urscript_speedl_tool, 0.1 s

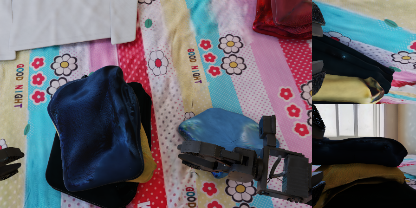R 57 636 188, -96 10 26, 10 100 -3, 53. L -362 738 195, 69 56 47, 46 -83 32, 40. Camera 819, 0 90 44, 100 0 0

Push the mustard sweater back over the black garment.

speedl(in_tool([0.000, 0.000, 0.000, 0.00, 0.00, 0.00]), a=5) # right
rq_move(93) # right
speedl(in_tool([-0.003, 0.000, -0.005, 0.00, 0.00, 0.00]), a=5) # left
rq_move(127) # left
